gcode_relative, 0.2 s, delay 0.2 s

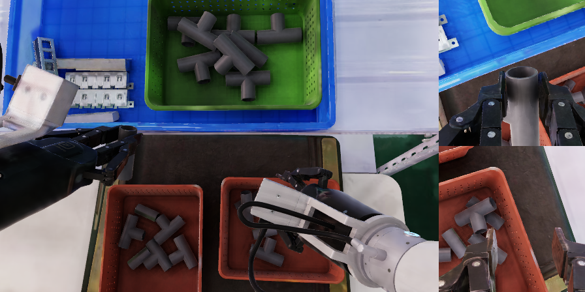R 542 -36 301, 35 36 -86, 92 -31 24, 41. L 591 186 425, 52 -30 -80, -36 -93 12, 23. Camera 455 18 896, 26 8 -96, 6 -100 -6

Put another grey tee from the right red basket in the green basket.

T1 G91 G1 X-5.9 Y-2.6 Z-16.6 A-0.9 B-0.1 C2.8 S41.4
T2 G91 G1 X15.0 Y-4.7 Z9.0 A-0.8 B-2.1 C-0.4 S0.0
